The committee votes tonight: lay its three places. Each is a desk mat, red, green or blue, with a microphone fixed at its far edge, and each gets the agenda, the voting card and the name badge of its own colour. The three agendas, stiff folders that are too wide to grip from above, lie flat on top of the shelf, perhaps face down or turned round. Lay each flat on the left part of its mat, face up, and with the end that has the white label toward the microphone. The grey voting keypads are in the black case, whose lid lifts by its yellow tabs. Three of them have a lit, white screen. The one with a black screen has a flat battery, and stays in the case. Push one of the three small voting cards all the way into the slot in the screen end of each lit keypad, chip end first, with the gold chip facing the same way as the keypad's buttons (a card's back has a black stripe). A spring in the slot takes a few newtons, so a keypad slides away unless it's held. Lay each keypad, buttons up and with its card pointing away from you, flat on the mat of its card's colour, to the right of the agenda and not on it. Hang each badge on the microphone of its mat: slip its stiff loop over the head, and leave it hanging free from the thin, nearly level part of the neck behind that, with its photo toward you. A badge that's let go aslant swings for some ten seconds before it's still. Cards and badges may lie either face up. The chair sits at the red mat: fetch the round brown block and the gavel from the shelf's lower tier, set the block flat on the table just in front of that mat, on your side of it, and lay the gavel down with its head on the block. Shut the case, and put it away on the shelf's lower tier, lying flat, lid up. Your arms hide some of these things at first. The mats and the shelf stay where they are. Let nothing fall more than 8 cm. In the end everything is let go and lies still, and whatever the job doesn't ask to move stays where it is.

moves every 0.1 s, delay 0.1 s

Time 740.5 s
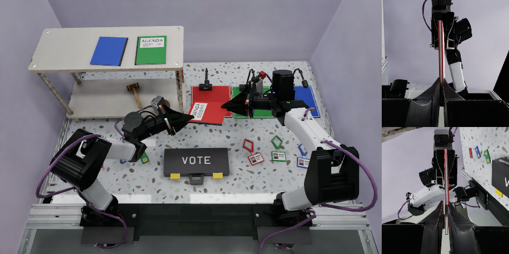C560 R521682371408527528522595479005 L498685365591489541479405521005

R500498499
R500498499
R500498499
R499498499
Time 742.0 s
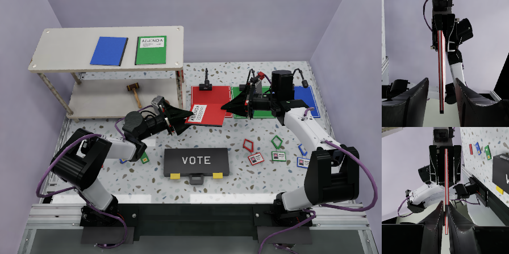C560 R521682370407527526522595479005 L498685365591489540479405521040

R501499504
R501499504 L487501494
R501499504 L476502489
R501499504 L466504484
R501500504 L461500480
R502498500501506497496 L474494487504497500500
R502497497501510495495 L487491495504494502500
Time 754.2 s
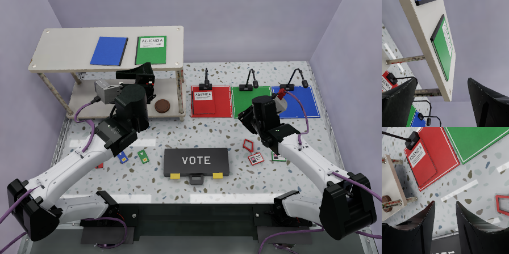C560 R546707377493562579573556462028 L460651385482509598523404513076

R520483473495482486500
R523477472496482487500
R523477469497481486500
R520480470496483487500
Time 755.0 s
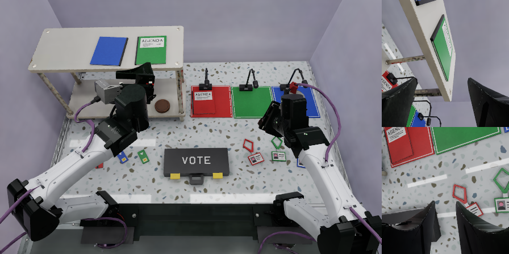C560 R563696363492566574593532482028 L460651385482509598523404513076

R519477465499481486500
R515480468499482487500
R514481469499483488500
R509484471499484489500
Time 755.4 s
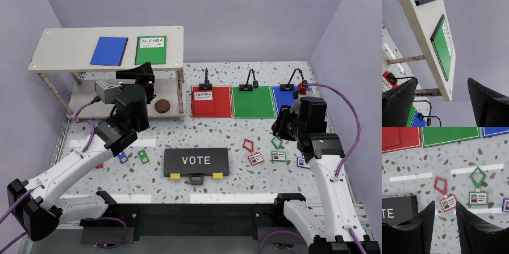C560 R570690356493567574598518493028 L460651385482509598523404513076

R507485474499485490500
R506486477500487491500
R502488481500489494500
R500489484500490495500
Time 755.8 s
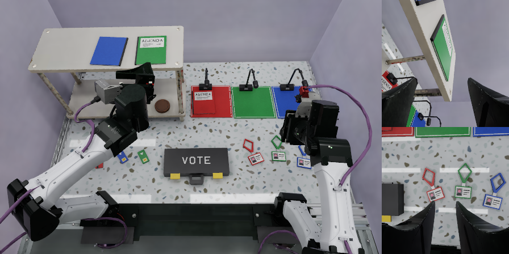C560 R574688351493568573600507503028 L460651385482509598523404513076

R499489486500491497500
R499488487500492497500
R499488487501493497500
R498488487501493497500
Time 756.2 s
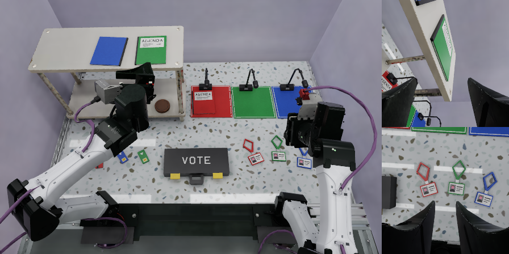C560 R576686348493568573600502508028 L460651385482509598523404513076

R498488487501494498500
R497489490501495499500
R495490492501496501500
R493492494500496502500
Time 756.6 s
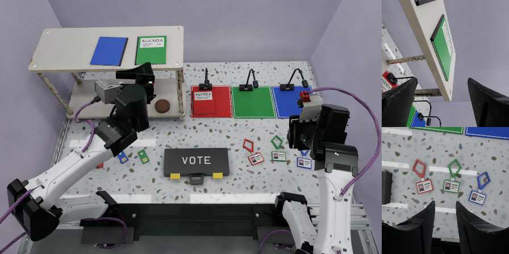C560 R577685346493568573599498511028 L460651385482509598523404513076

R493493495500497502500
R493492495501497503500
R494492496501498503500
R495493496501498502500
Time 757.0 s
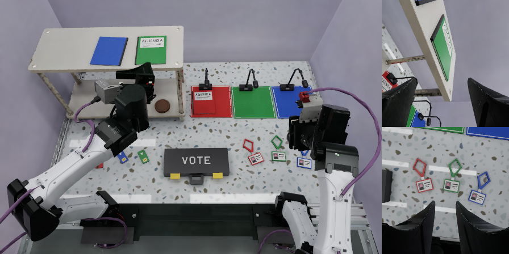C560 R576684346492567573599498513028 L460651385482509598523404513076

R496496497
R497499498
hold
hold
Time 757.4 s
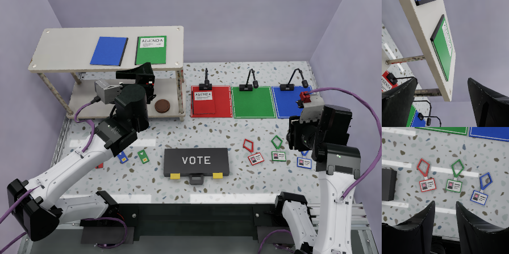C560 R576683345490567574599499514028 L460651385482509598523404513076

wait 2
L500501508500500498500
L501503516501500495500
L501505528501499491500
L501507538502499488500
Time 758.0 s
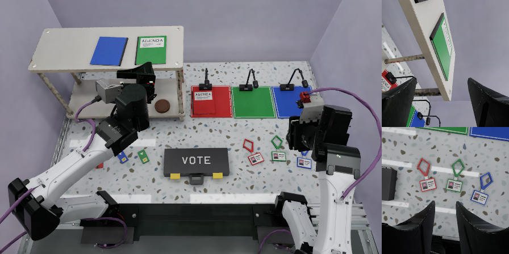C560 R576683345490567573599499514028 L461652387483509598521403513076

L500506543503499486500
L501504543504499484500
L502500541505500484500
L502498539505500484500
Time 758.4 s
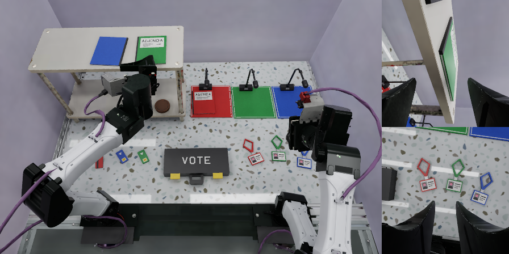C560 R576683345490567573599499514028 L462657400482511598511402513076

L500498533505500487500
L498499527504500490500
L498502519503500493500
L497504514503500494500
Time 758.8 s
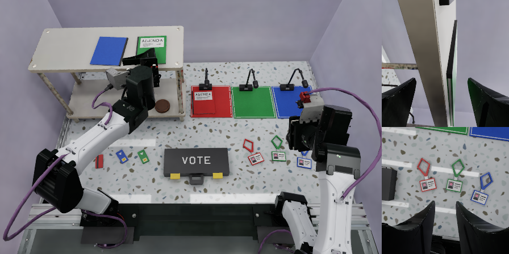C560 R576683345490567573599499514028 L463659408483511598503401511076

L496507508503499496500
L495510505502499497500
L494513503
L494519502
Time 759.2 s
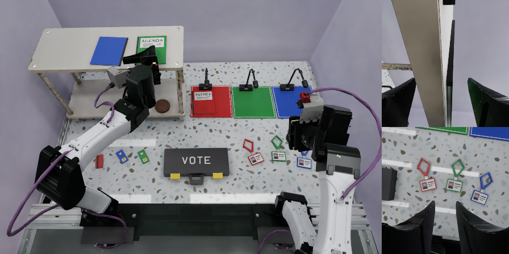C560 R576683345490567573599499514028 L463658409484508598500400508076

L494520501
L494521501
L494519501
L495518501
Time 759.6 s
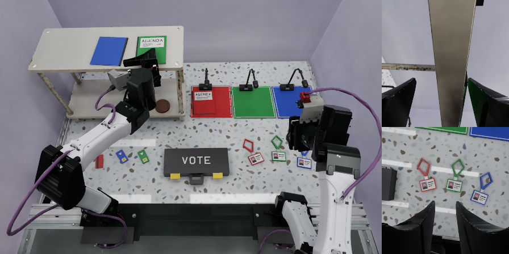C560 R576683345490567573599499514028 L463661409484508598500400508076

L495518500
L495517500
L495516500
L495512501
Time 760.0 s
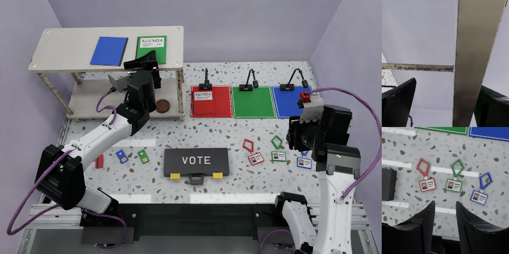C560 R576683345490567574599499514028 L463663409484508598500400508076

L495511501
L495512501
L495512501
L495511501
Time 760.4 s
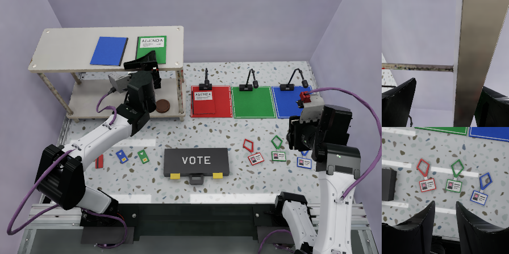C560 R576683345490567574599499514028 L463663408484508598500400508076

L496507501
L496507501
L496507501
L497507501
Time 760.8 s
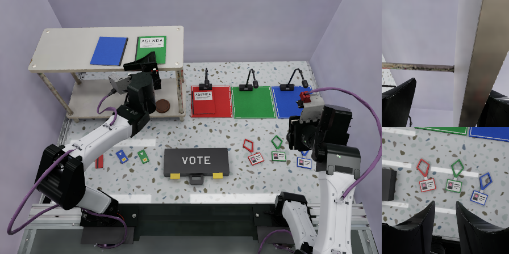C560 R576683345490567574599499514028 L463664409484507598498400507077

L498507501
L499507500
L500507500
L500507500
L500506500
L499506500
L500506500
L500506500
L500506500
L500506500
L500506500
L500506500
L500505500
L499505500
L500505497
L500504493
L500504487
L500504482
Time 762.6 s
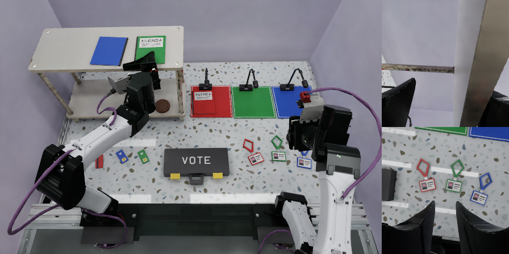C560 R576683345491567574599499514028 L462664408483507598498400507078

L500504478
L501504477
L504504476
L505504476
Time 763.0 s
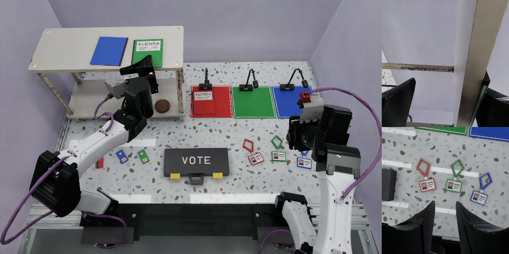C560 R576683345491567574599499514028 L460664403481507598498400507078

L506504476
L506504476
L506504478
L506504480
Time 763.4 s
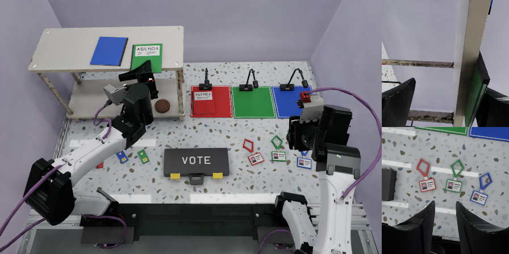C560 R576683345491567574599499514028 L460664397481507598498400507078

L506504486
L506504490
L507504493
L507504494
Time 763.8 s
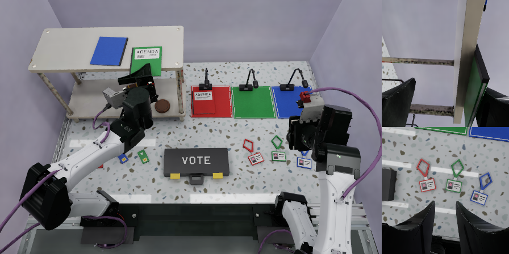C560 R576683345491567574599499514028 L460664395480507598498400507078

L507498494
L507492494
L506483495
L507474496
L507469497
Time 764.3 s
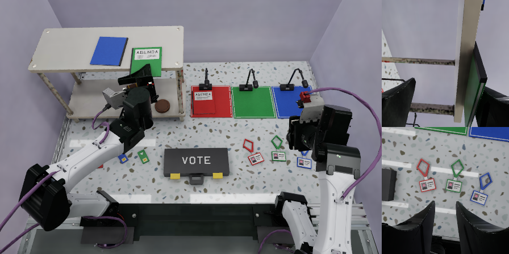C560 R576683345491567574599499514028 L460664395480510597500401511078

L507465497502503498500
L507465498504503496500
L507466498506503495500
L508466498508503494500
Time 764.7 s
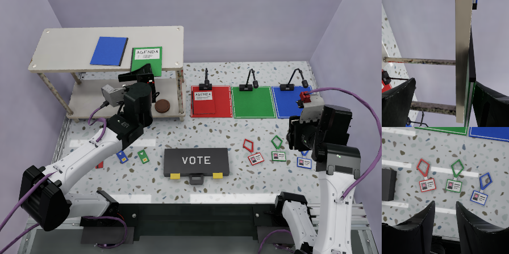C560 R576683345491567574599499514028 L459663394479515597505402517078

L508466499509503493500
L508466499509503493500
L508466499509503493500
L508467499509503493500
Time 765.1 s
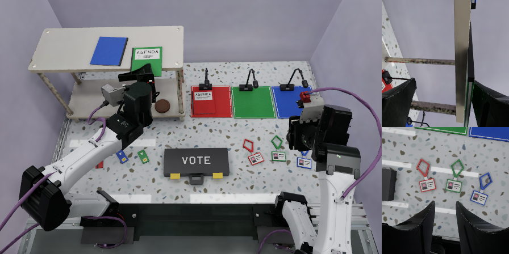C560 R576683345490567574599499514028 L460663394480515597505402517078

L505469500509502493500
L502476500507501494500
L500482500506500495500
L499487499504500496500
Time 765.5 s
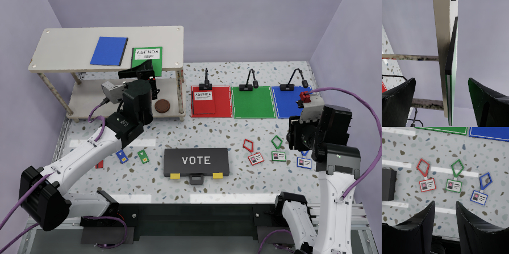C560 R576683345490567574599499514028 L462657394482511598502401512078

L499491499503500497500
L499494499
L499497500
hold
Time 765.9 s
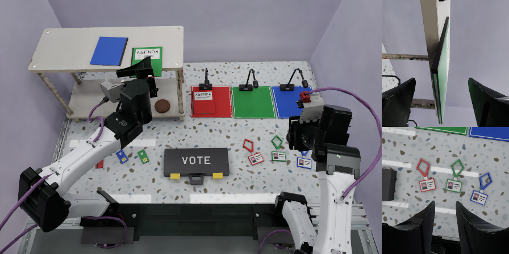C560 R576683345490567574599499514028 L462655394482509598499400509078

hold
L500502500
L499502500
L499502500
L499502500
L500502500
L500502500
L500502500
L500502500
L500502500
L498502500500502501500
L496502499500505501500
L494502498501510501500
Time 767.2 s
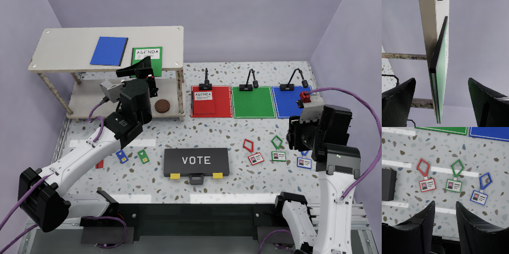C560 R576683345490567574599499514028 L462654394484509598498400508078

L492504497502513501500
L491509497502515503500
L495511497502517503500
L499510497502519503500
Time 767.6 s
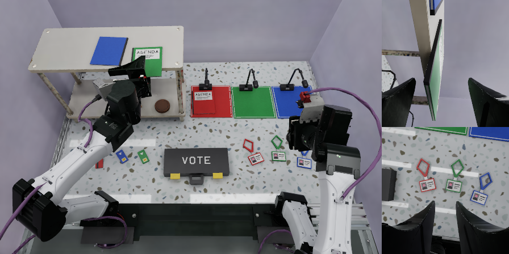C560 R576683345490567574599499514028 L458653393494506600497400506078

L500509496502519503500
L500508495503520503500
L501508495503520503500
L503508496503516503500
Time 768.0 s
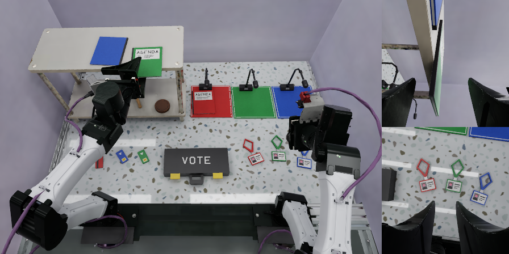C560 R576683345490567574599499514028 L455653392509504599498400505078

L504507495503516503493
L503506494503516503493
L500506495503513502495
L499505495503512502495
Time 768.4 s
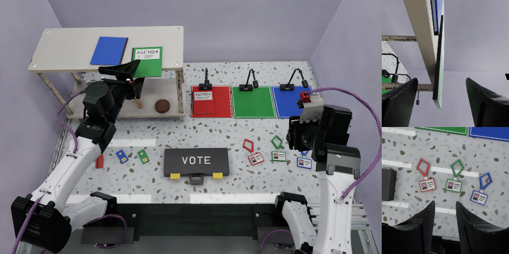C560 R576683345490567574599499514028 L454653391521503598498400504071

L502506495504512502495
L502506496503510502500
L501506498503506502500
L502505498502504503500
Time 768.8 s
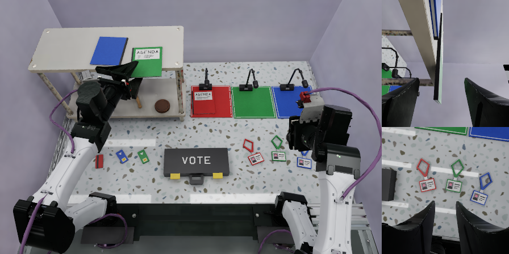C560 R576683345490567574599499514028 L454653390529502596498400503067

L501506499502502503500
L500507500502501503500
L498506501
L498504501
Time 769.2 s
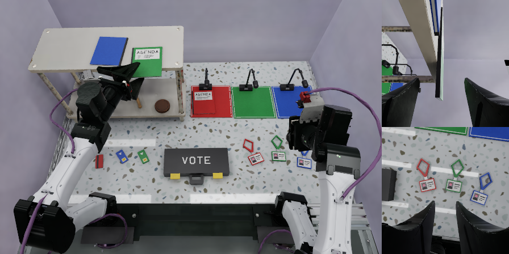C560 R576683345490567574599499514028 L455655390532502595500400502067

L498500501
hold
hold
hold
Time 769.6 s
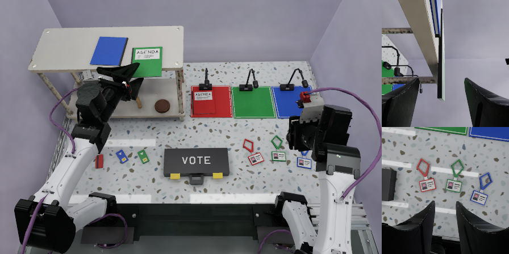C560 R576683345490567574599499514028 L455654390531500595501400500067

hold
hold
L500501500499500499460
L500501500499500499460
L500501501499500499460
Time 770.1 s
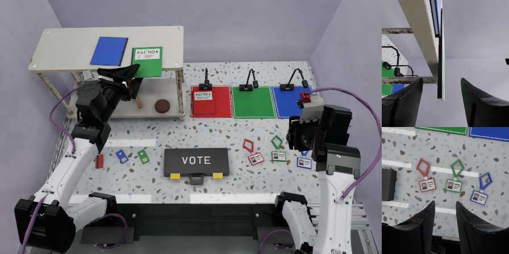C560 R576683345490567574599499514028 L455654390531500595501400500029

L500501501499500499471
L500501500499500499476
L500501500499500499490
hold
